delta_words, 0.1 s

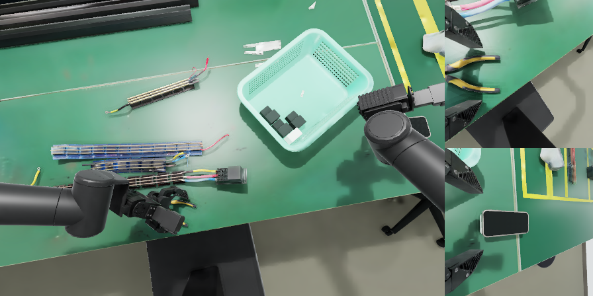R 518 658 209, 64 77 6, 9 0 -100, 101. L -138 791 -54, 39 91 -17, -41 1 -91, 96. Camera 808, 0 98 20, 100 0 0

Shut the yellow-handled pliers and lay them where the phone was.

R right 0 tipaway 0 close 1 L right 1 down 1 near 1 tipaway 0 close 4
